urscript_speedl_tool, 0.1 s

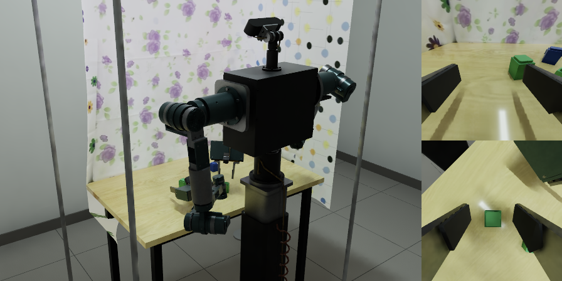R 69 826 1803, -6 92 -38, -99 0 14, 54. L -135 865 1769, -63 22 75, 77 0 64, 80. Camera 911, 0 34 94, 100 0 0

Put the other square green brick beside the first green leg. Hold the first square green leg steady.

speedl(in_tool([-0.088, -0.005, 0.098, 0.00, 0.00, 0.00]), a=5) # right
rq_move(82) # right
speedl(in_tool([-0.031, 0.098, 0.014, 0.11, -0.02, 0.00]), a=5) # left
rq_move(18) # left
